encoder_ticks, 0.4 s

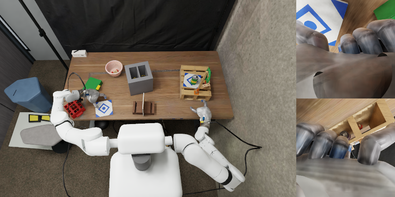R joints -114 -48 11 -119 10 -7 -42, 387 -424 90, 72 44 -53, -45 88 12, 95, tips -57 -118 216, -67 -232 217, -19 -163 137, 1 -167 131, 22 -172 125. L joints 9 60 64 -46 29 -64 -8, 481 356 42, -27 -15 -95, 88 -45 -17, 93, tips -54 114 213, -58 226 214, -11 152 136, 10 155 132, 31 158 127. Camera -188 -30 1350, 46 -1 -89, -4 -100 -1
746,1501,2176,699,2157,1973,1575,95,-57,-118,216,-67,-232,217,-19,-163,137,1,-167,131,22,-172,125,2146,2729,2782,1528,2372,1323,1961,93,-54,114,213,-58,226,214,-11,152,136,10,155,132,31,158,127

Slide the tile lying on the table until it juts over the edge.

746,1501,2176,699,2157,1973,1575,95,-57,-118,216,-67,-232,217,-19,-163,137,1,-167,131,22,-172,125,2131,2702,2790,1597,2373,1303,1961,95,-54,114,213,-58,226,214,-11,152,136,10,155,132,31,158,127
